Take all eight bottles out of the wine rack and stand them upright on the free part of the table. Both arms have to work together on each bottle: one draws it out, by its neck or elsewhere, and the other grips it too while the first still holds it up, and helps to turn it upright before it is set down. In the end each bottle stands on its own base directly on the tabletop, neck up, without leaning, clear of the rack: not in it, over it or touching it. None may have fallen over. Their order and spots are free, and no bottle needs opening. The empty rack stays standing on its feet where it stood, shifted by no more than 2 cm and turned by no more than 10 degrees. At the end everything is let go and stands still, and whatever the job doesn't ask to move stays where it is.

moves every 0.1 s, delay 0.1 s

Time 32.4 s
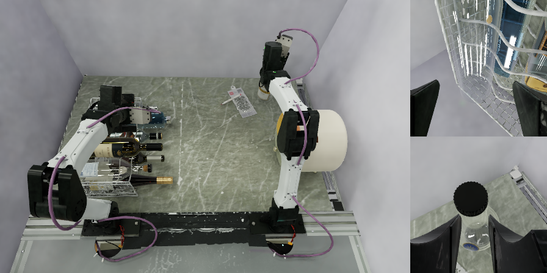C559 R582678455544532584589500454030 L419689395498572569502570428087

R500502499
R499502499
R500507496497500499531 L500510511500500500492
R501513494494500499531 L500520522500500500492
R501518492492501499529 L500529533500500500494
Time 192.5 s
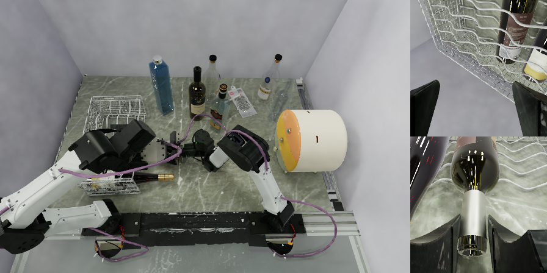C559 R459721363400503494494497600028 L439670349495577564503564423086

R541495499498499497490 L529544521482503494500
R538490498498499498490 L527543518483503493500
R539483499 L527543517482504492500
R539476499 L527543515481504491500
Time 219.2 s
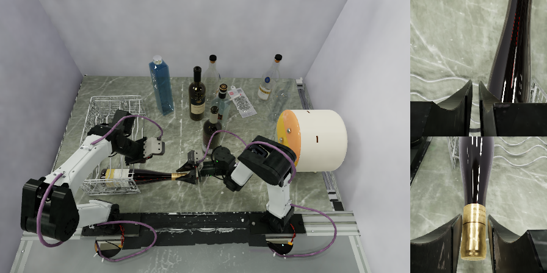C559 R479717341401509495494497600028 L449710351550586513509510401006

R541491498 L493502494498499504511
R531493498 L495502493498498504511
R518497498 L504499489497498509540
R511500498 L513495486498499513540
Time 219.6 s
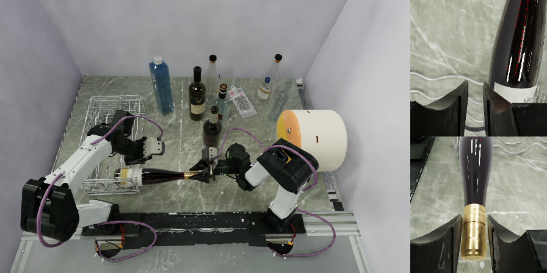C559 R490714341401511496496501600028 L448710352548587514509510401021

R507500498 L516494478498499518540
R506500497 L513492476499496519538
R506500498 L505494477497494516530
R506500498 L497498475496492515517
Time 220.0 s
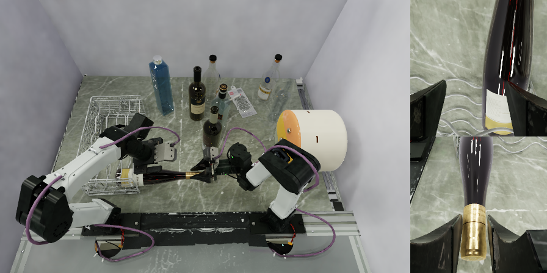C559 R491714341401511495496501600027 L455709346533594513501513401085

R506500498 L493497481498492514500
R506500498 L495496486500493513500
R506500498 L497495488501495511500
R506500498 L497495491501495509500
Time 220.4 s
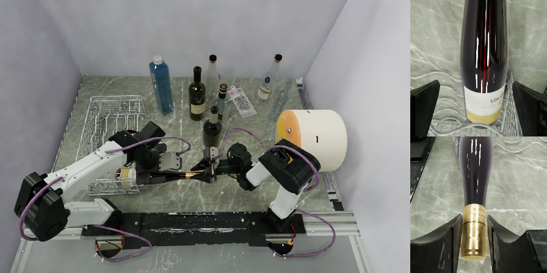C559 R491714341401511495495501600027 L454710340520597511503511401086

R505500497 L497495494501496510500
R503500497 L497496494501496511500
R501500497 L498497494501497513500
R500500498 L499495496502497511500
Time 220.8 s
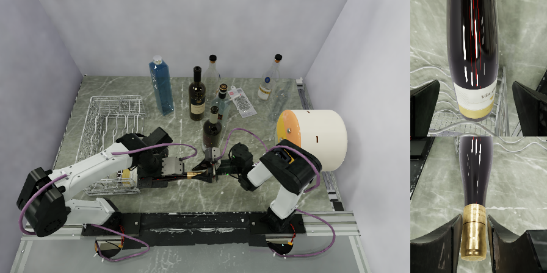C559 R492714341401511495495499600027 L453712337510599511503510401086

R500500498 L499492499503497507500
R500500498 L499490501503497504500
R500500498 L499490503503497501500
R500500498 L501490503502498500500
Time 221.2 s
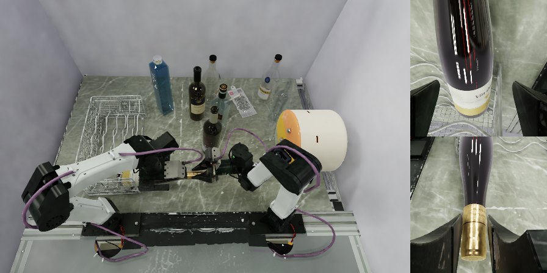C559 R492714341401511495495499600027 L453713336504599511503511401086

R500500498 L502490502
R500500498 L502490502
R500500498 L502490502
R500500498 L502490502
L502490502
L502490502
L502490502
L502490502
L502490502
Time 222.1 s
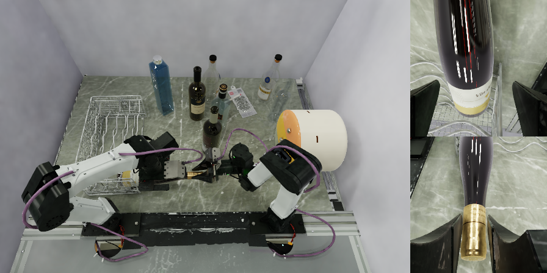C559 R492714341401511496495499600027 L453713336504599511503511401086

L502491502
L501494501
L500497500
hold
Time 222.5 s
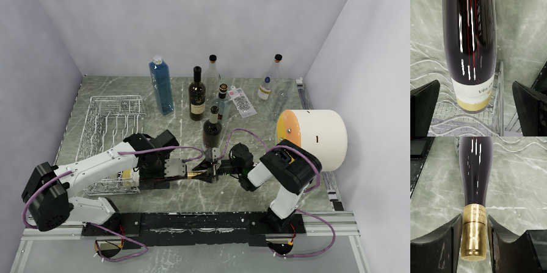C559 R492714341401511496495499600027 L453711337504599512505512401086

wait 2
L501501505503499498500
L501504510505499496500
L502516510504499496500
L503528509503499496500
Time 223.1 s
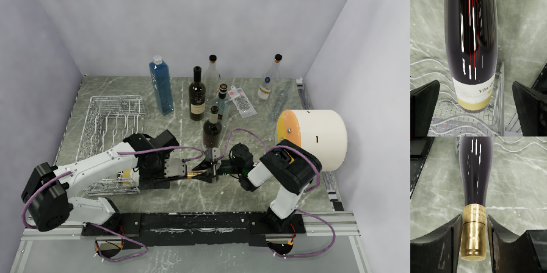C559 R492714341401511496495499600027 L454710338505599514505514401086

L501539507
L501542507
L503536508501500499493
L503528507501501499493
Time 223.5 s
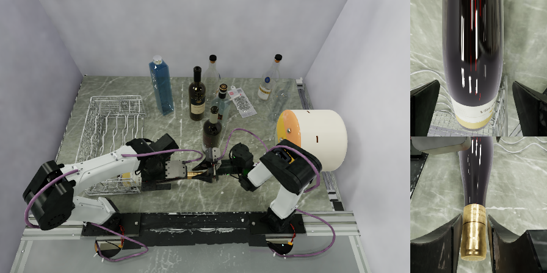C559 R493714341401510495495499600027 L454720339506599515507514401085

L502519506501501499460
L500514504501501499460
L498511501500501500460
L497510501500501500460
